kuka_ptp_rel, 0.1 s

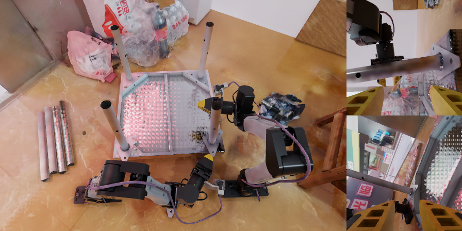R joints 3 85 37 31 -74 51, 311 -134 215, 21 97 -8, 36 -16 -92, 27. L joints -97 120 51 69 -64 90, 92 -147 155, 83 -55 0, 1 0 -100, 50. Camera -145 4 900, 51 -2 -86, -4 -100 0

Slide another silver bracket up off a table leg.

L: PTP_REL {A1 0.07, A2 0.42, A3 0.09, A4 0.38, A5 0.09, A6 0.00}
L: GRIP(49.6)
